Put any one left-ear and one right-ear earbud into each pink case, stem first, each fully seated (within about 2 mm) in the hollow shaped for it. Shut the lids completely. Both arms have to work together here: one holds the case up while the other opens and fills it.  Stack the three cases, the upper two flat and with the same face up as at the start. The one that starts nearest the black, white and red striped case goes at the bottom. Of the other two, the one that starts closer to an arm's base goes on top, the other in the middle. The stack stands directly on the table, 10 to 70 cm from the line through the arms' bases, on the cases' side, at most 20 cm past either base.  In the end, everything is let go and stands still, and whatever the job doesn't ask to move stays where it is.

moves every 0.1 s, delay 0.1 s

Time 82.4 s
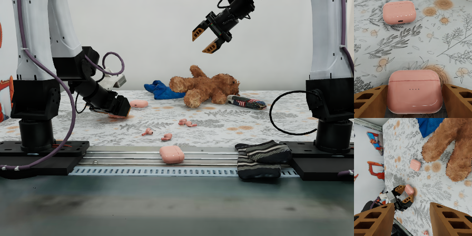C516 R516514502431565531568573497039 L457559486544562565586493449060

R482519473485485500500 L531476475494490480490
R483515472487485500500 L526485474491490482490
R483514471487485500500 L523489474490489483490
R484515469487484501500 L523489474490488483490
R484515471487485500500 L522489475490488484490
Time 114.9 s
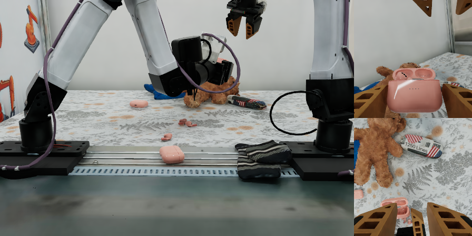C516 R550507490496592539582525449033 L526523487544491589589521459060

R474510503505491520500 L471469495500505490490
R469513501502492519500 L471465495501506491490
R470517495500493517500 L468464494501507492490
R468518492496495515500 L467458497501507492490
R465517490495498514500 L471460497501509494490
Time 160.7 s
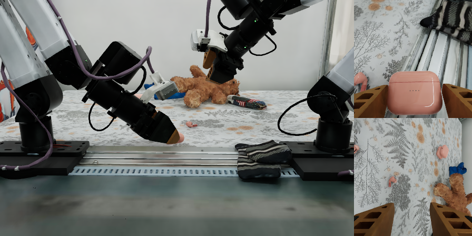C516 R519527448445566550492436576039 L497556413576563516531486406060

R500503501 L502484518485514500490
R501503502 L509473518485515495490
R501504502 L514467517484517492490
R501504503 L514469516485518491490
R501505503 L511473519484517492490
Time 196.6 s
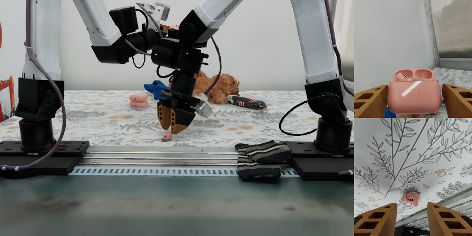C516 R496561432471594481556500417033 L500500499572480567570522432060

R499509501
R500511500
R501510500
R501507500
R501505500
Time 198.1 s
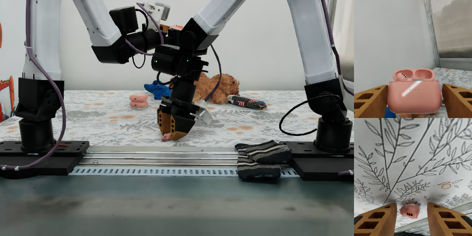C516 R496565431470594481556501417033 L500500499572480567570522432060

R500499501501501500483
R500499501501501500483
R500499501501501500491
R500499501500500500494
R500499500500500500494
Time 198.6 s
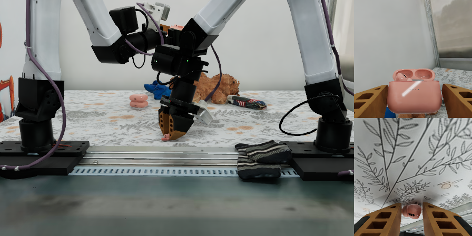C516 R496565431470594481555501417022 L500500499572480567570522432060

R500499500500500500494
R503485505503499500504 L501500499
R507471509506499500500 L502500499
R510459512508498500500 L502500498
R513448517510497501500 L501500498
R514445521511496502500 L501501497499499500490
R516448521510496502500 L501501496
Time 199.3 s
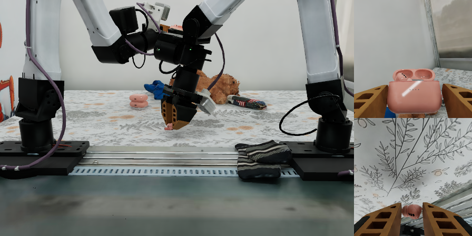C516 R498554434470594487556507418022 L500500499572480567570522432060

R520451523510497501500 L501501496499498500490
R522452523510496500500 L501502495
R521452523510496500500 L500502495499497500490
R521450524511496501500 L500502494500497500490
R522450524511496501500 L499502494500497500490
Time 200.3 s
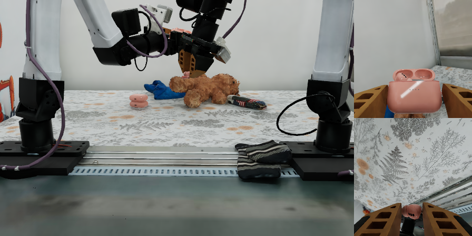C516 R510524451466594508558527424022 L501503497569483570572520433060

R525451524512495500500 L497494493503496499490
R524452523512495499500 L497494493503497498490
R525452524513495499500 L497492492503497498490
R525451523513495498500 L497492492503496498490
R524453522513496498500 L498492492503496498490
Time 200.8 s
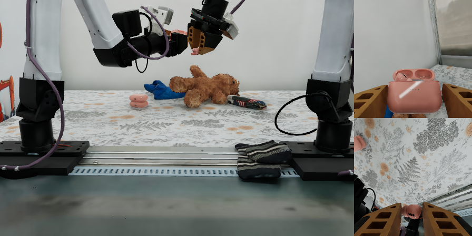C516 R515511459466592517560535428022 L501504497568483572574519435060

R524454524513496497500 L498491492504496498490
R524457525513496496500 L497491492504496498490
R523459527513496495500 L496491492504496498490
R521463530513495492500 L497492491503495498490
R520466531513495490500 L498491490503495498490
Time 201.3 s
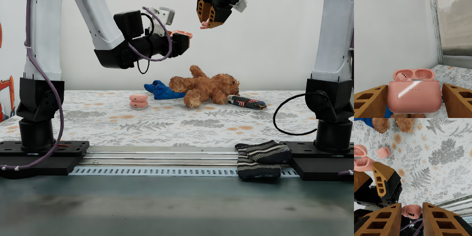C516 R521494469466589530562545436022 L502504495566482573576519437060

R519469530512495489500 L498490490503495498490
R516470532514494486500 L498489489503494497490
R513470534516493483500 L497487489503493497490
R511479526512495485500 L496486490504494497490
R507488524512494483500 L496485490504493497490
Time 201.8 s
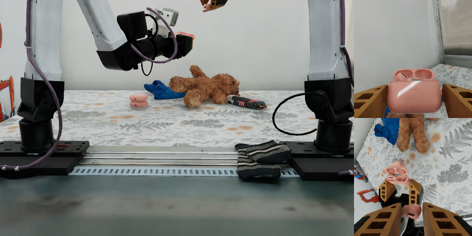C516 R523483482474586543570548447022 L504505492563483576578518440060

R504493523512494480500 L495483490504492496490
R494497526514492478500 L497482488504492496490
R488502525514491478500 L497482488504492496490
R492503518511493482500 L495482491504493496490
R496502513511495486500 L493483493504494496490
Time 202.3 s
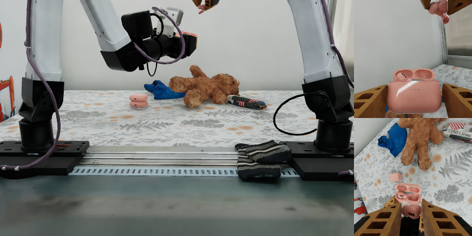C516 R518487489489586550584535458022 L506504490558482580582518445060

R497499511511497491500 L493483494503495496490
R495500509510497494500 L494483494503496496490
R494496508510497496500 L495483493504497497490
R496489508511498499500 L495484493504497497490
R497485507511498500500 L496483493504497497490
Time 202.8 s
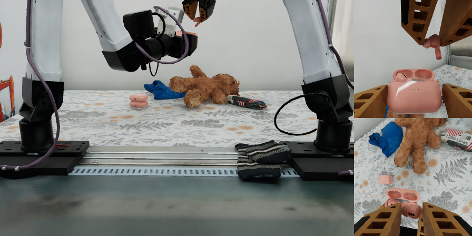C516 R515494490497585552588527462022 L505504489554482582584517448060

R498485506511498500500 L496483493504498497490
R498483506511498500500 L496483493504498497490
R498483505510498500500 L496483494504498497490
R500481505510498501500 L496483493504498497490
R502480505509499501500 L496483493504499497490
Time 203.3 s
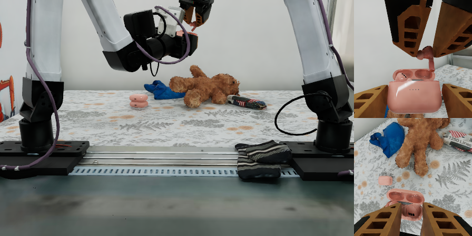C516 R513496490498584554589526464022 L505504489553482583584518449060

R503479505508499501500 L496483494504499496490
R503478505508499502500 L496485495503499497490
R503478504508499502500 L497492497
R503478504508499502500 L498498498
R504481504507499501500
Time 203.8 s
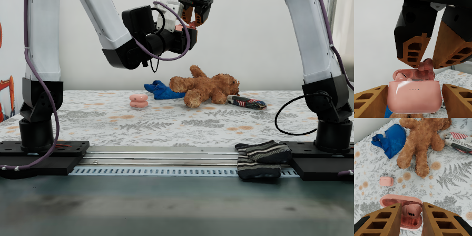C516 R513494491497582557589528465022 L504499488552477583586516451060

R503487503504499501500 L500503499
R501494502 L501504500
R500498502 L501503501
L501503501
L501503501
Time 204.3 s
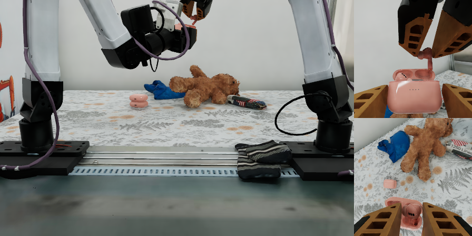C516 R514491491496580560590529467022 L504499487552477582586516451060

L501503501
L501503501
L501503501
R499503500 L501503501
R499504500 L501503501
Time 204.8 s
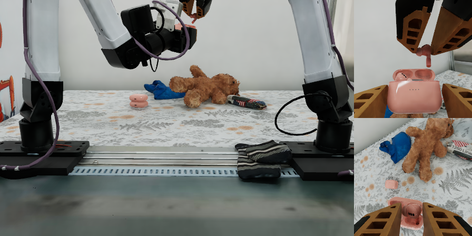C516 R514490491495579561590530467022 L504499487552477582586516451060

R499504499 L501503501
R499504500 L501503501
R498507499494498496500 L501502501
R497511499489496492500 L501502501
R495516495489495491500 L501502501
R498527488488496491500 L501502501
R501529483489497492500 L501502501
R500525485492498494500 L500502501
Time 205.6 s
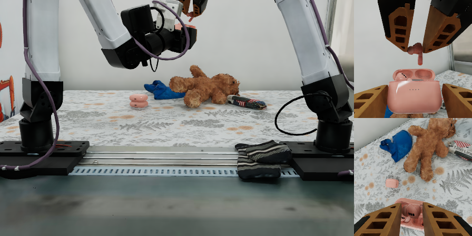C516 R512491492497582557591525468022 L504499487552477582586516451060

R498523485493498495500 L501502501
R496518485495498497500 L501502500
R495512486497499499500 L500502501
R496508488
R498503490
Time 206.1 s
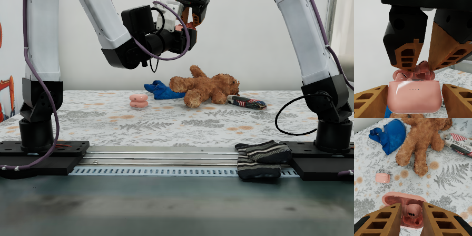C516 R511497490500585553593519469022 L504500487552479583586517451060

R499501492 L500498500
R499500493 L500497500
R499500493 L500497500
R499500493 L500497500
R499500493 L500497500
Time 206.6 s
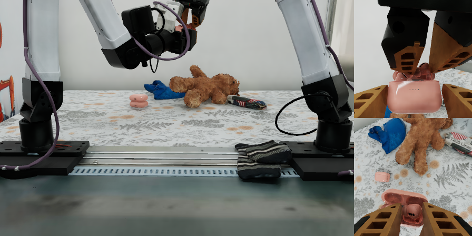C516 R511497489500585553593519469022 L504500488552479583586517451060

R500499494 L500497499
R500498496 L500498499
R501498498
hold
hold
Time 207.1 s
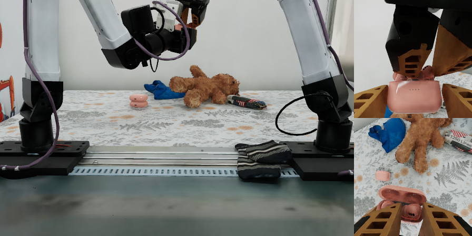C516 R511497488499585553593521468022 L504499487551477583586516451060

hold
hold
R500501500499499500514
R500501500499499500511
R500501500500499500507
hold
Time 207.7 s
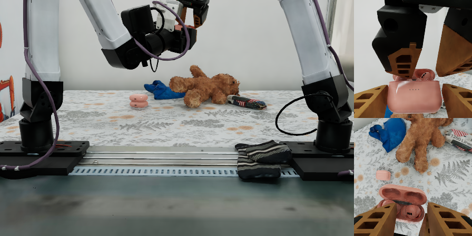C516 R510497488499585552593521468033 L504499487551477583586516451060

hold
hold
hold
hold
hold
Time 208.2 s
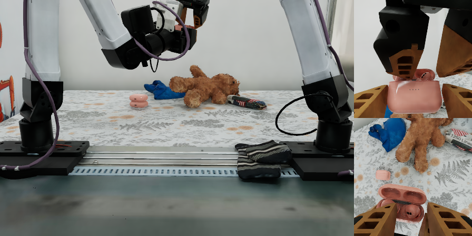C516 R510497488498585553593521469033 L504499487551477583586517451060

hold
R503495502
R505491503500501499500
R508479504
R510470504
R511484506497495501500 L493506504496505499490
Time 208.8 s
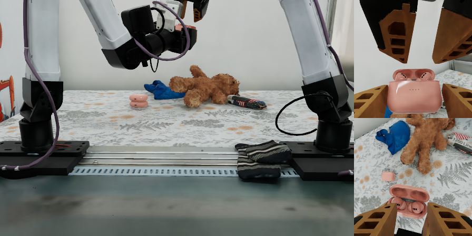C516 R510486488493581558591529471033 L504499487551477583586517451060

R513507507494490502500 L485512508491511498490
R511525507492485505520 L480518510487517497490
R501516509497482513520 L477520509485520496490
R490504511502480520511 L483513502485524494490
R483500514505479523500 L489511497485527493490
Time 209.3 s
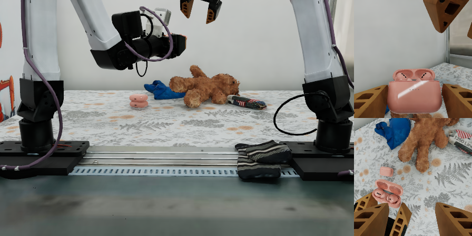C516 R517493490482586548593531480053 L496507494561487579580508440060

R477504516506479523500 L492509494485527493490
R474509518506479523500 L493508492485527493490
R469511518506480523500 L498505490485527493490
R468508517507482523500 L500503490487525493490
R470501514508485520500 L503500491489521494490
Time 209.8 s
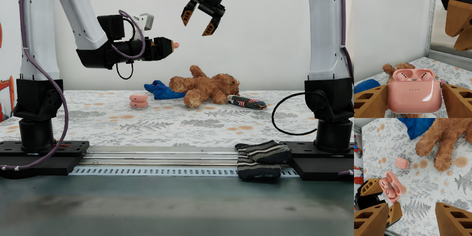C516 R511503493452577541585553499053 L492512495580494560560488420060

R473496510508488517500 L505497494491518494490
R476491508508490515500 L505497497493514495490
R481492506507492513500 L503498499494512496490
R484493505506493511500 L500498500495509497490
R486494505505494510500 L499495501496507497490
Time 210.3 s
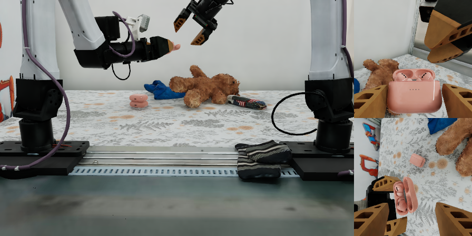C516 R505506494439569539577563508053 L493513493587495549547480414060

R487494505505494509500 L499494502497506497490
R488495504504495508500 L499495503497506497490
R489497504504495508500 L498496504497506498490
R491496504503496507500 L498495503498505498490
R493495504503497505500 L498494503499503498490
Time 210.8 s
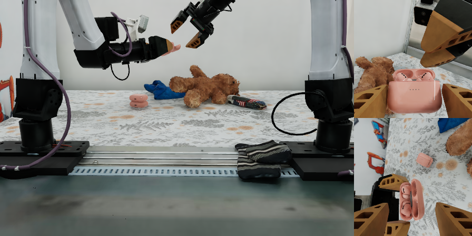C516 R502507494434565538573567513053 L493513493590495544542476413060

R494492504503497504500 L499495503
R495493504503498504500 L498495503
R496494503502498504500 L498495504
R496494503502498503500 L498495503
R497496503501499502500 L498497502
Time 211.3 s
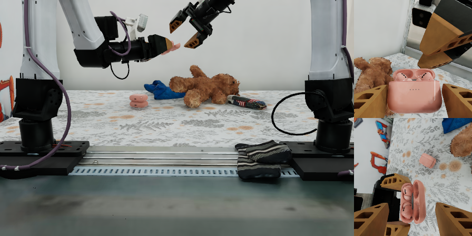C516 R501506495432562538571569515053 L493512494590494543540475412060

R499498503
R500498503
R500499503
R500500502
hold
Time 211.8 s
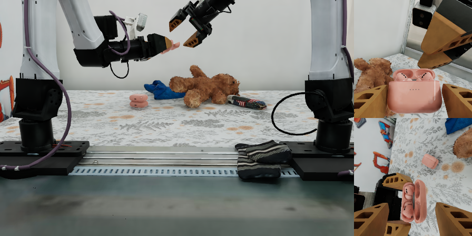C516 R501505495431561538570569516053 L493512494590494543540474412060

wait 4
R493508501498500502500
R487517501495501504500
R479523499495501503500
R474531496493501502500
R474526492493501500500
R476516491494501499500
